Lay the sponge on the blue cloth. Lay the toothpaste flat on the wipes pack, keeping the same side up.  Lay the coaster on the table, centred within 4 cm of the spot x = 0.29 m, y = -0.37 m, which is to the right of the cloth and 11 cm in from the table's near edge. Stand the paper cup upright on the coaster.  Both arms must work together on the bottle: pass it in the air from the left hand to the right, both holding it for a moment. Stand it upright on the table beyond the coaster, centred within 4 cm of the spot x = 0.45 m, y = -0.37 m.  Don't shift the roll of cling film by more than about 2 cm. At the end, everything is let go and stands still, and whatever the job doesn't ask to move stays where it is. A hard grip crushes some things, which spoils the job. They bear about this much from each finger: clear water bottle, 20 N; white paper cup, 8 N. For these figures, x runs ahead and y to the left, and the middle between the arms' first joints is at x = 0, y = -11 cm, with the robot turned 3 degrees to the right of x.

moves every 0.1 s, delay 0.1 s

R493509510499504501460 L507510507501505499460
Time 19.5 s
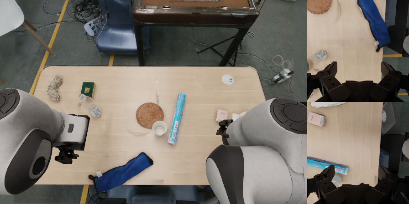C566 R561648272502600499499499400085e558563155 L437646276499600500497500400085e432563158

R487517521498509501460 L513520514502510499460
R481525530498513502460 L519530519502514498460
R476531536496515502460 L523538520501516498460
R474534539496516503460 L524541521501517498460
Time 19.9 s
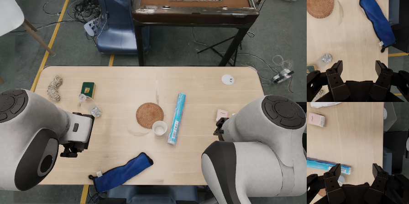C566 R557653277502600500490500400052e558560161 L441651281500600503487503401055e432562162

R475534540495516503460 L524541521501517497460
R475534541495516503460 L524540521501518496460
R475534541495517503467 L524540521501518496463
R475533541496517503476 L524539521501517496472
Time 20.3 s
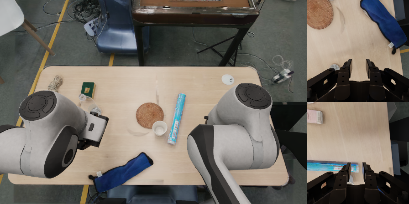C566 R551661287500600496476496403014e557556177 L447661288502600506470506405019e431558173

R475533541496517503486 L524539521502517496481
R476534541496517504500 L524539521502517496490
R476533541496517504500 L523539521501517496500
R476534541496517504500 L523540521501517497500
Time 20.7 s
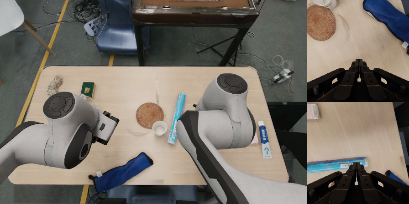C566 R545668296497600494463494407001e556555191 L453670294505600508457509410001e432556183

R475535542496517503500 L523539523501517497500
R475534541496517503499 L523538524501517497499
R474535541496517503499 L523538526501517497499
R474535542496517504499 L523538527502517497499
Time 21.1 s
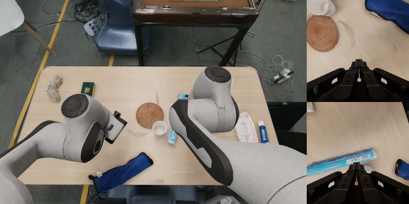C566 R539678307494600492448490415001e556558208 L461681300509599510441513420001e434555198

R474535541496517504499 L522538527502517497499
R473536541496517504499 L522539527502517498499
R472536541497517504499 L522540528502517498499
R472536541497516503499 L522539528502517498499
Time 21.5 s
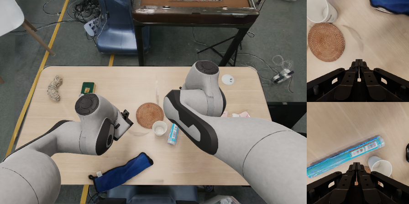C566 R533685316491599491437487423001e556562221 L467689305512599511430516430001e438557209

R472536541497517503499 L523540528502517498499
R472536541496517503499 L523540528502517498499
R474534540497516503499 L523538526502516498499
R480528532497512503499 L518531521501512498499
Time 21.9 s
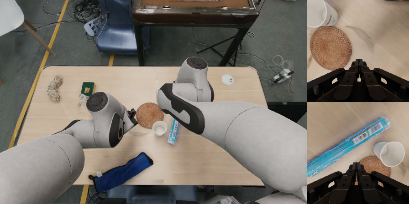C566 R526694327488599490426484435001e555569234 L474700312516598511419520445001e444561223

R483525529498511503499 L511521515501508499499
R486522525498510502499 L504512510500504499499
R487519523498510502499 L501506507
R488518520499508502499 L500503504
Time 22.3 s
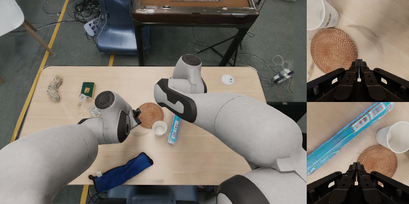C566 R522699333485598489421482442001e554574241 L476705316517598510416520450001e447564229

R489516517499507502499 L500503502
R490515515499506501499 L501503501
R491514514499506501499 L500504501
R492513513499506501499 L500503501
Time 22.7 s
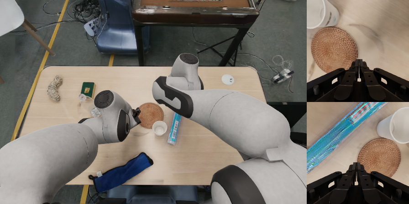C566 R520702337484598489418481446001e553577245 L476705316518598510415521451001e446565230

R492513512499506501499 L500502501
R493512511499505501499
R494511509499504501499
R496509507499503501499
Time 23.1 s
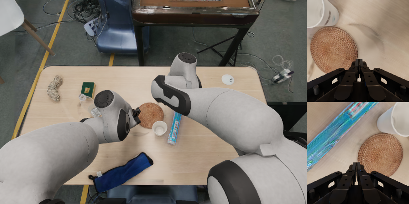C566 R519703339483598490417480448001e553579246 L476706316518598510415521451001e446565231

R497508505499503501499
R497507504
R497506504
R497506503
